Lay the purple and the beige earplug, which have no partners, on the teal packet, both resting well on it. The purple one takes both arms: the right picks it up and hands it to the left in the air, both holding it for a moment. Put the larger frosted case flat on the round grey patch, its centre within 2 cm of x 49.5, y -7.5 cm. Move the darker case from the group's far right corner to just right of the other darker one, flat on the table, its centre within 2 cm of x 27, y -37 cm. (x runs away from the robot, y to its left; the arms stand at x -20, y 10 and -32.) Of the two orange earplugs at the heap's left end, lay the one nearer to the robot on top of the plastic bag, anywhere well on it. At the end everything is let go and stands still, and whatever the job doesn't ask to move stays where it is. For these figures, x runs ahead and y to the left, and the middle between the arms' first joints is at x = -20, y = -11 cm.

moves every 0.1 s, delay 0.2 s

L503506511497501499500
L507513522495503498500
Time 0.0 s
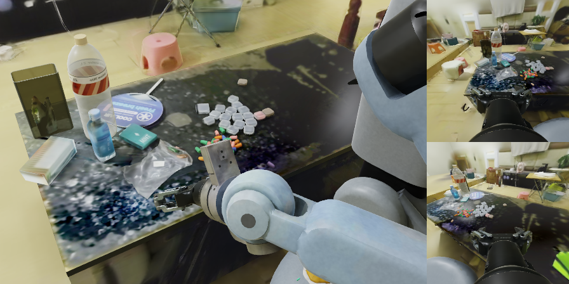C540 R601648505431561539551502586104e697603395 L481645386457559568586504551104e593605292

L510513533495505498500e465505489
L510515534494504498500e456502485
L512516536494505497500
L509509524497504498500
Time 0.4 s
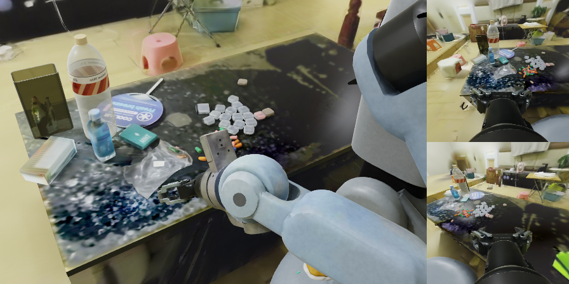C540 R601648505431561539551502586104e697603395 L483650394460566564587506548104e583605289

L512515518494505498500
L511517525494503497500e414470487
L513519531492506498500
L509513520495504499500
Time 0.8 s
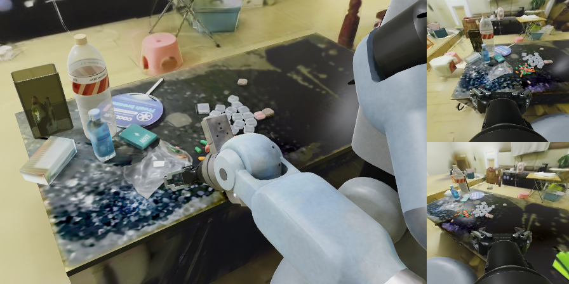C540 R601648505431561539551502586104e697603395 L486655405465571561589506545104e558597280

L508512521496504499460
L509516527494503497460e430491526
L508517532493505498460e422491537
L503509521496504500460
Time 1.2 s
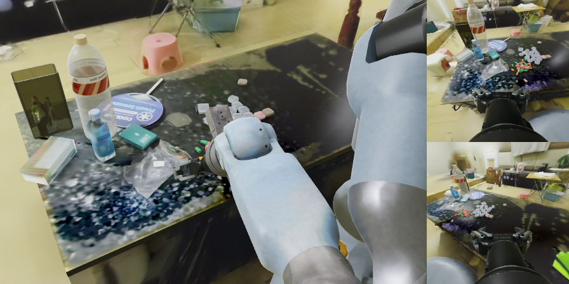C540 R601648505431561539551502586104e697603395 L490661414470577557591506540086e530592283

L504509522496503499460
L508514527493504498468e450498543
L505512528494505499483e451494544
L502512529493505499493
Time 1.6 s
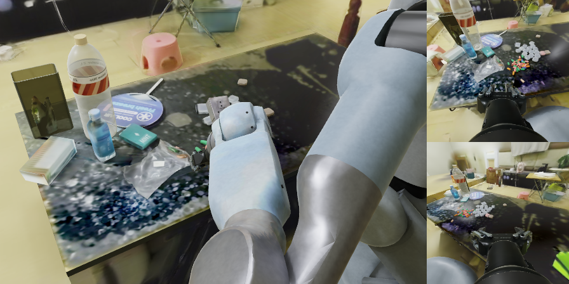C540 R601648505431561539551502586104e697603395 L493667424475582552593506536032e508591295

L504514531491505498500
L502507523494504499500
L499507521494505500500
L504513522491505498500
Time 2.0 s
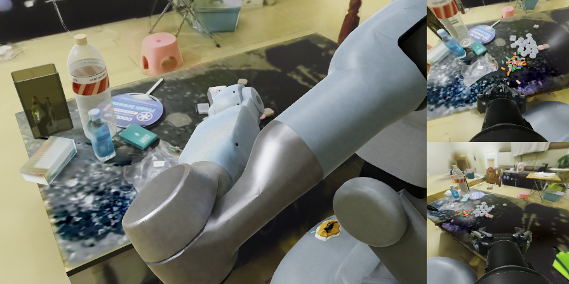C540 R601648505431561539551502586104e697603395 L496672434482588544596505529020e490589315

L502512526490506498500
L499511524490506498500
L497511520490506498500
L498510517490506498500
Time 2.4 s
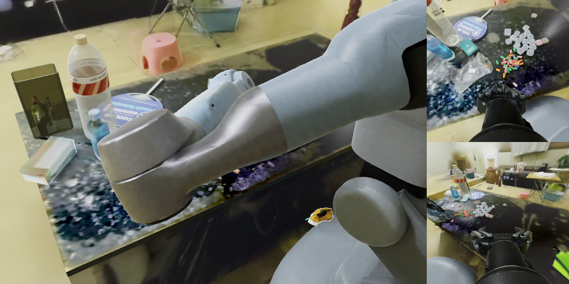C540 R601648505431561539551502586104e697603395 L499678443489594534598503522020e479582335

L495505510494503500500
L494504509495503500500
L501508507492504498500e497469543
L498505509494503499500e498471539
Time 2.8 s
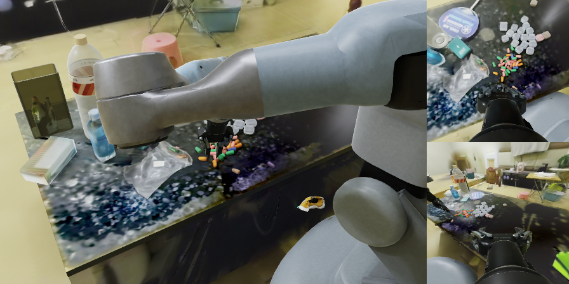C540 R601648505431561539551502586104e697603395 L500681448495597523599502515020e473571354

L494503507496502501500
L496505504497502500500
L501505506497502499500e502486522
L498503504e502482522
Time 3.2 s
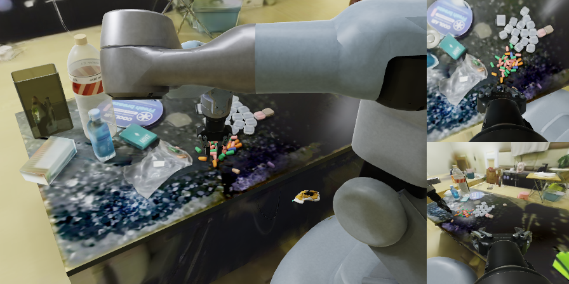C540 R601648505431561539551502586104e697603395 L500684451498599516599500511020e473563366

L498502505
L498503503
L501504504e503487516
L502504503e504483519
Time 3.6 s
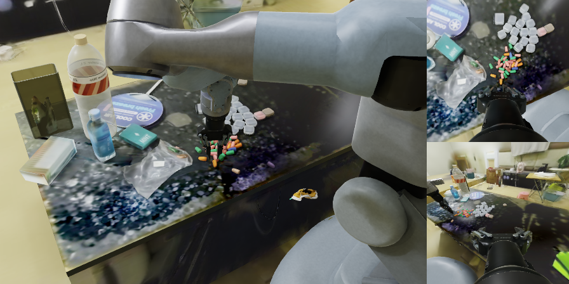C540 R601648505431561539551502586104e697603395 L500685453498599514600500509020e474559373

L498501501
L497500500
hold
hold
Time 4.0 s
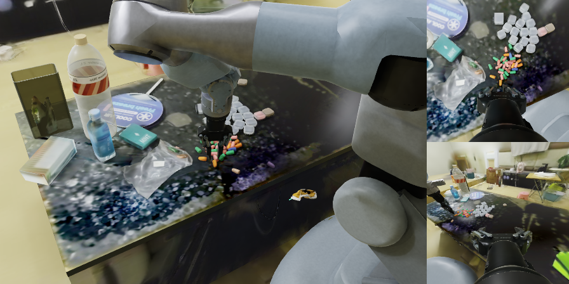C540 R601648505431561539551502586104e697603395 L501687453498599514600500509020e475555378

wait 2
L501502501
L502504502500501500500
L502506501e505489516
L502506499e506484519
L497504499499502501500
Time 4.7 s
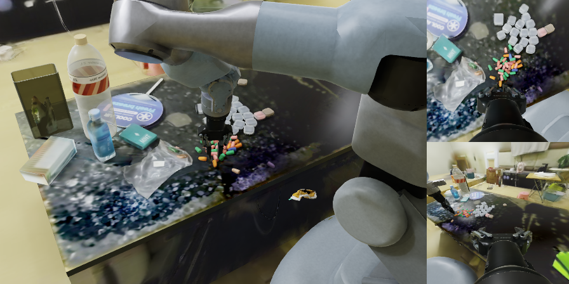C540 R601648505431561539551502586104e697603395 L501687454499599514600500509020e475555379

L498505501
L499506501e506492514
L501505500e507488516
L498504499
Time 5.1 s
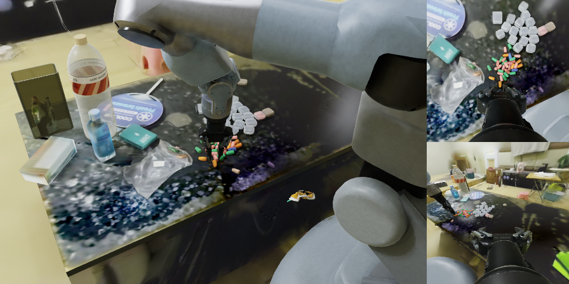C540 R601648505431561539551502586104e697603395 L502689455499599514600500508020e477551385

L497505500
L500507500e505495511
L501505500e506492513
L499503499
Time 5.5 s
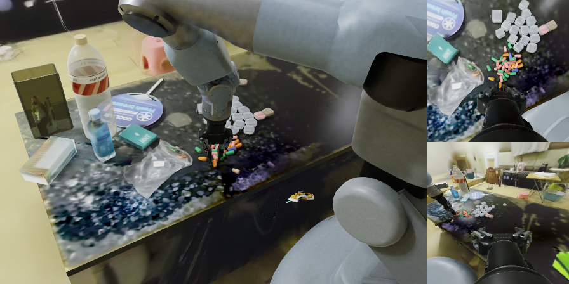C540 R601648505431561539551502586104e697603395 L502691455499599514600500508020e479549389

L497503500
L500505499
L501506499e504498508
L501506498e504497509
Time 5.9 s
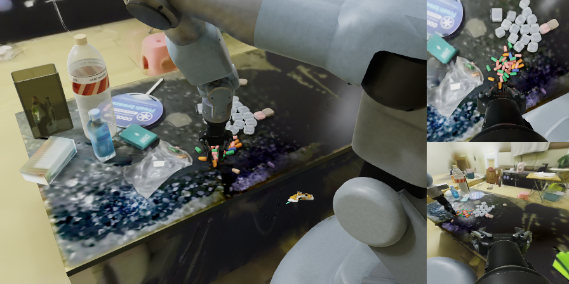C540 R601648505431561539551502586104e697603395 L501692455499599514600500508020e480547392

L500500500
L500500500
hold
hold
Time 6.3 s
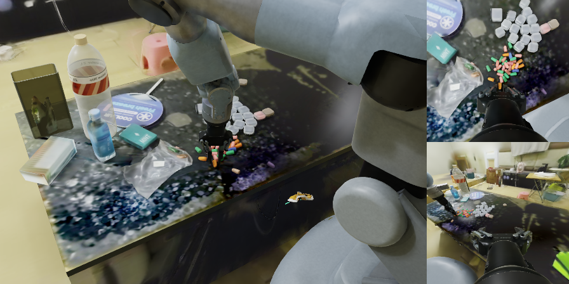C540 R601648505431561539551502586104e697603395 L501693456499599514600500507020e481547394

L502500500501500500487
L502499500501500500487
L501499499500500500492
Le502497503
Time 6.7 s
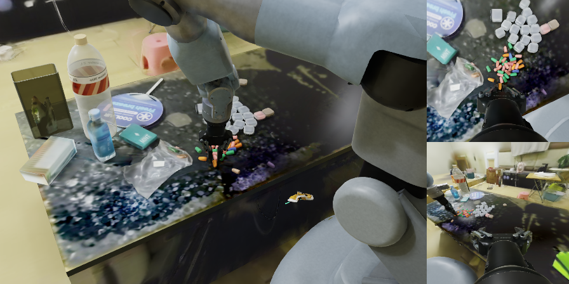C540 R601648505431561539551502586104e697603395 L501693456499599514600500507012e481546394

L499493500
L499487500
L491474499
L481463497
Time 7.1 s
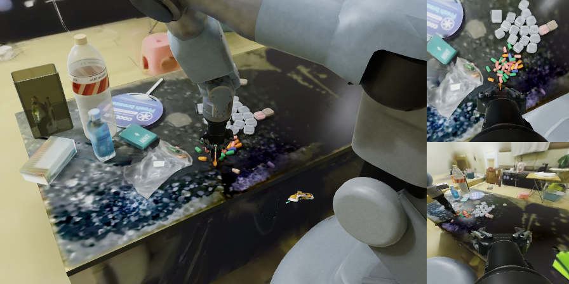C540 R601648505431561539551502586104e697603395 L502691456499599514600500507005e481544394

L484474500
L494491500e501490498
L501501497e502497503
hold
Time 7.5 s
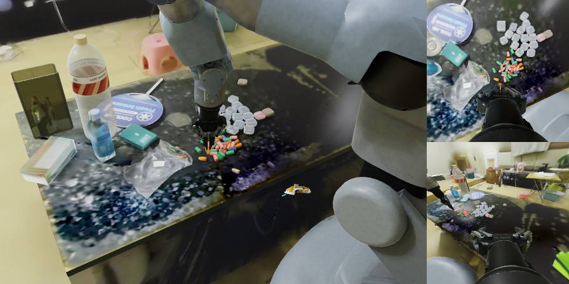C540 R601648505431561539551502586104e697603395 L497681456498599514600500508005e480537389

hold
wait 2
L489499498500496500500
L477498497500491500500
L464497496500488500500
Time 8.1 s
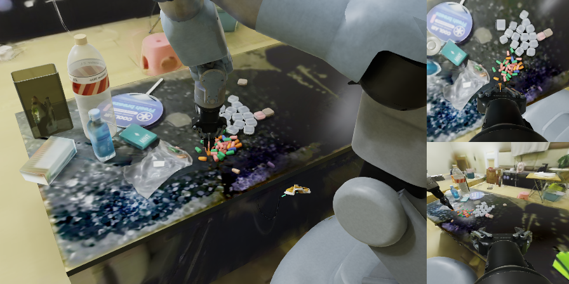C540 R601648505431561539551502586104e697603395 L497681455499599514600500508005e481536389

L460497495500487500500e499494494
L462497496500487500500e500493497
L461497496500487501500
L461497496500487501500
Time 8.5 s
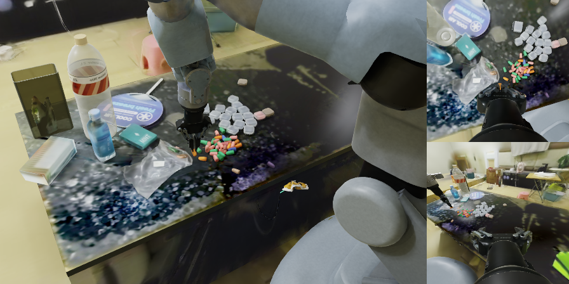C540 R601648505431561539551502586104e697603395 L485680453498599514597499525005e480535386

L461498494500487501500
L462501495500486500500
L462505493499485500500e499505501
L474505495499491501500e502502506
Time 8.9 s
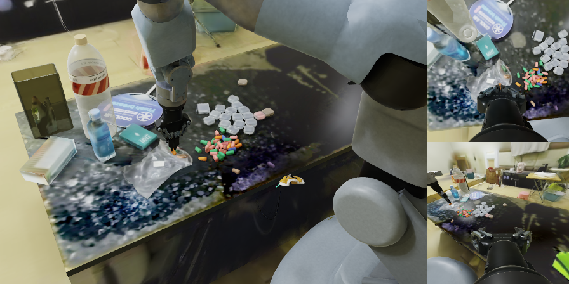C540 R601648505431561539551502586104e697603395 L470679452495599513591499542005e479535384

L488514497
L496523499
L497522496
L498514498
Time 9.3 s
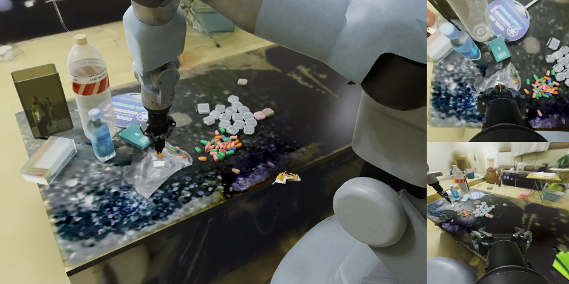C540 R601648505431561539551502586104e697603395 L462682451493599512586500551005e479537385

L499506500500500500516
L500503499500500500516e502499505
L500501499500500500512e502498504
hold
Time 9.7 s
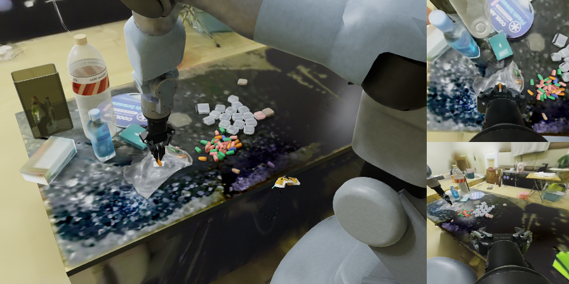C540 R601648505431561539551502586104e697603395 L461687451493599512586500551013e479541387

hold
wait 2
L500494500
L500487500
L499471500
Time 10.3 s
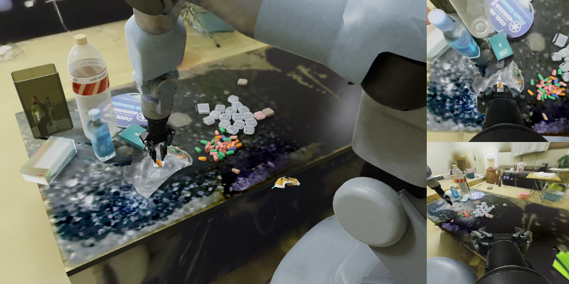C540 R601648505431561539551502586104e697603395 L461687450493599512586500551021e479539387

L499459499
L498471501
L499490501
L501501498
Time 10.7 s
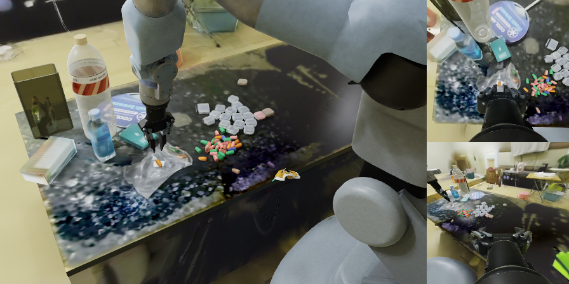C540 R601648505431561539551502586104e697603395 L461676451493599512586500551021e480533384

L501501498
L501501498
hold
hold
hold
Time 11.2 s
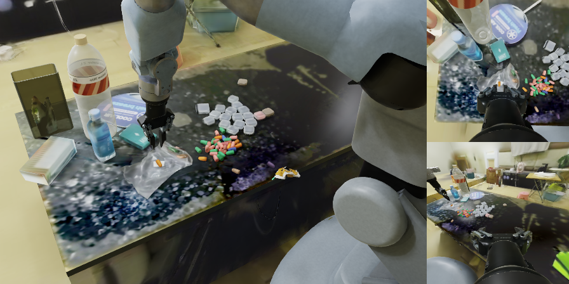C540 R601648505431561539551502586104e697603395 L461674451493599512586500551021e480531384

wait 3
L513502499500498500500
L527503498500496500500
L538502498501496500500
L540501500501496500500
L541502499500497500500e496507494
L540502500501496500500e493513491
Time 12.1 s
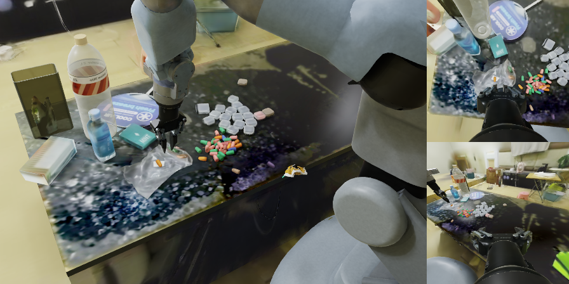C540 R601648505431561539551502586104e697603395 L471676449491599512582500557021e480531383

L543504499502495499500
L536503498501496499500
L535503499500496500500e493520494
L536503499501494500500e491528491
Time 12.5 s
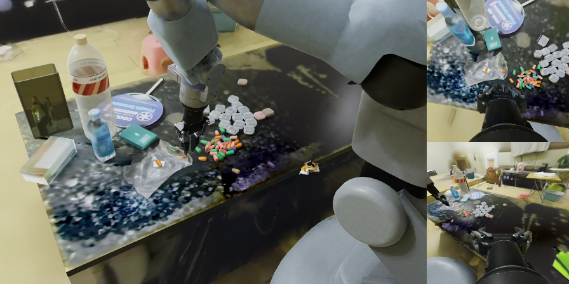C540 R601648505431561539551502586104e697603395 L485677448489599512578501563021e478534382

L530503500501497498500
L527503500501497499500
L526503500501494501500e495526497
L534506498500494500500e494536495
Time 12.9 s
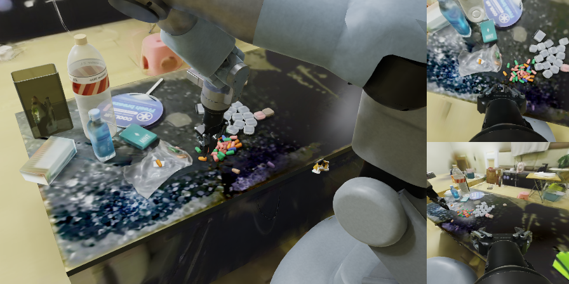C540 R601648505431561539551502586104e697603395 L496678447488599512573501568021e476541380

L532508500501492499500
L527507501502493499500
L523508500501494500500e499531498
L514505499501496500500e497531491
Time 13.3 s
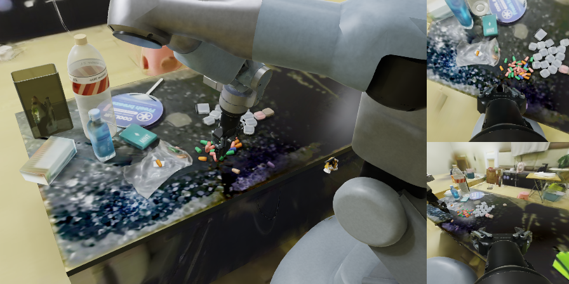C540 R601648505431561539551502586104e697603395 L506680447485598511565501576021e475551380

L515506500501495499500
L512505501501494500500
L512505502501497500500e501524496
L509505501501498500500e500527491
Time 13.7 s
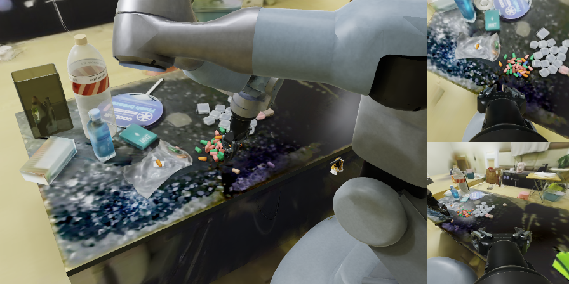C540 R601648505431561539551502586104e697603395 L511682446483598511559501581021e475560379

L509506500500497499500
L508504501
L505502502501499500500e501515496
L505503501e501517493
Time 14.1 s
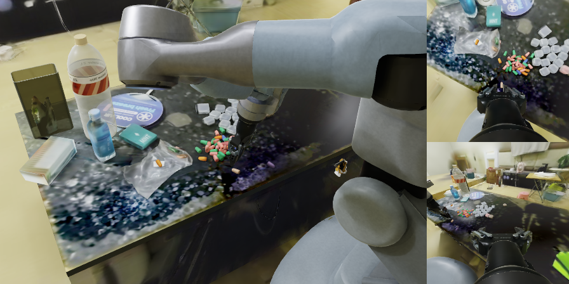C540 R601648505431561539551502586104e697603395 L515684446483598511556501583021e476567378

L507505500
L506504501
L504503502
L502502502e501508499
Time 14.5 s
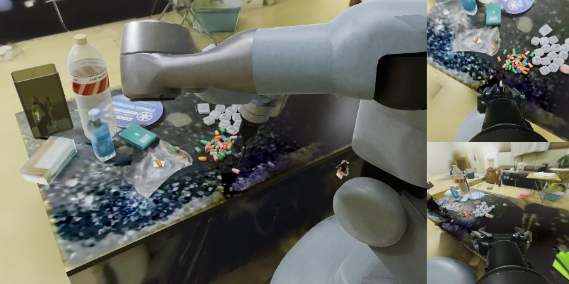C540 R601648505431561539551502586104e697603395 L516686446483598511555500584021e476572377

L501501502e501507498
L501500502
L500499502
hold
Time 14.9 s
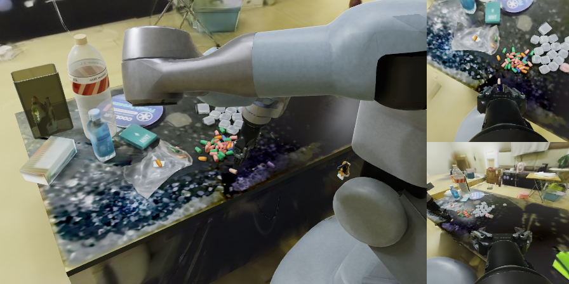C540 R601648505431561539551502586104e697603395 L517686446483598511555500584021e476574377

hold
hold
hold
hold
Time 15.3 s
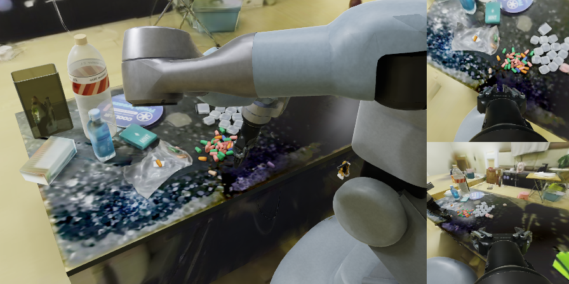C540 R601648505431561539551502586104e697603395 L517686446483598511555500584021e476574377

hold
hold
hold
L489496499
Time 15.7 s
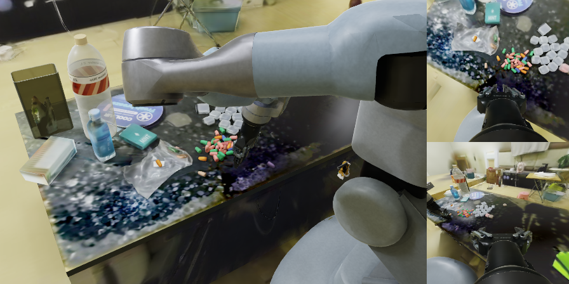C540 R601648505431561539551502586104e697603395 L517686446483598511555500584021e476573376

L479491498
L472489499
L473490500500498500500e495497480
L474493499e497501480
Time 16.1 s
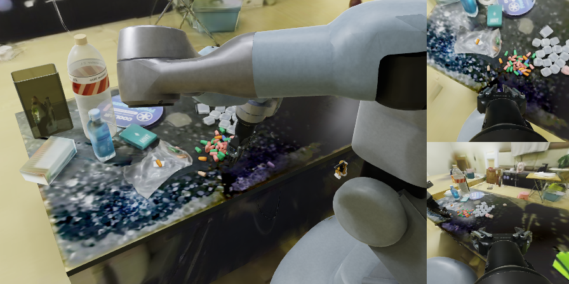C540 R601648505431561539551502586104e697603395 L512684445483598511555500583021e475572373

L476496499
L480500498
L480501499501498500500
L482502500
